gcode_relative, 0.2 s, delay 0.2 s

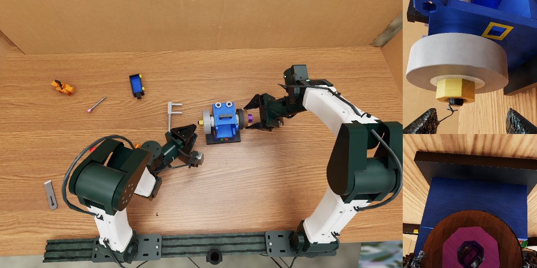R 386 -131 98, 7 70 -71, -99 -2 -12, 60. L 346 54 83, 70 -69 -18, -28 -4 -96, 41. Camera 62 39 785, 37 -2 -93, -3 -100 1

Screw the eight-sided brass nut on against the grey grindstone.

T1 G91 G1 X0.0 Y0.0 Z0.0 A0.0 B0.0 C0.0 S57.7
T2 G91 G1 X-1.0 Y0.9 Z0.4 A0.1 B-0.2 C0.0 S42.2
